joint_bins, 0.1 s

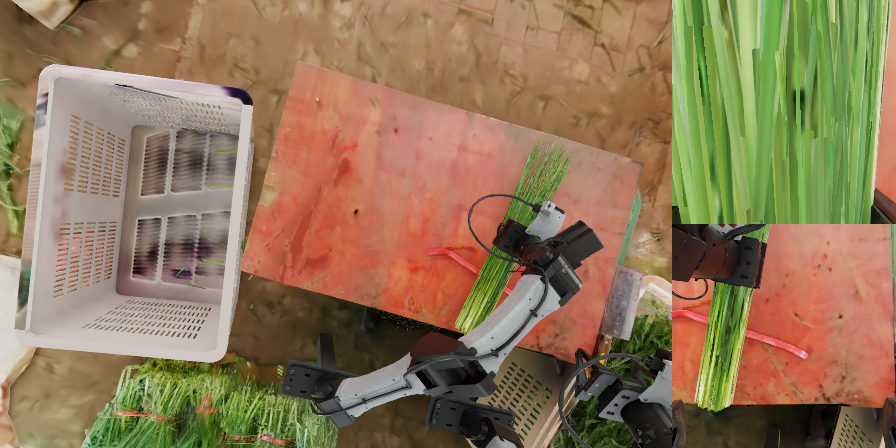R joints -14 76 99 -85 -7 -12, 270 -225 317, 49 1 -87, 0 -100 -1, 98. L joints -37 146 135 -62 -7 -24, 461 -144 52, 31 -8 -95, -22 -98 1, 64. Camera 387 312 953, -1 -6 -100, 25 -97 5

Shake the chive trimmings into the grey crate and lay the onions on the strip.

128 128 128 128 128 128 255 128 129 127 129 128 128 138
